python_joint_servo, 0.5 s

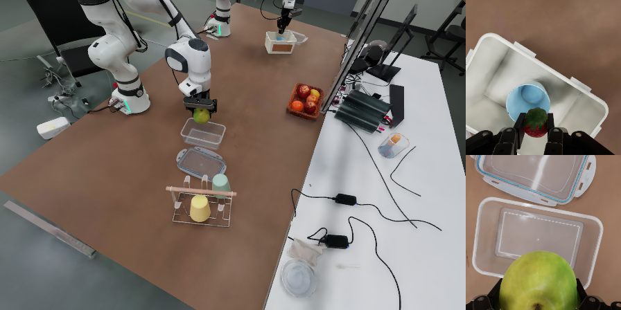R joints 3 -6 -4 -148 0 142 66, 434 -543 135, -1 1 -100, -92 -39 0, 78. L joints 4 0 -4 -137 1 138 25, 494 548 149, -1 1 -100, -43 -90 0, 29. Camera 844 -1189 863, -20 56 -81, 90 43 8
right.servo_j([0.045, -0.103, -0.070, -2.590, 0.001, 2.481, 1.155])
right.gripper.move(0.078)
left.servo_j([0.064, 0.002, -0.078, -2.394, 0.014, 2.408, 0.444])
left.gripper.move(0.029)

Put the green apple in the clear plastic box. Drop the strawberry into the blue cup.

right.servo_j([0.021, -0.047, -0.092, -2.536, -0.022, 2.491, 1.119])
right.gripper.move(0.039)
left.servo_j([0.083, 0.005, -0.059, -2.378, 0.001, 2.402, 0.490])
left.gripper.move(0.000)
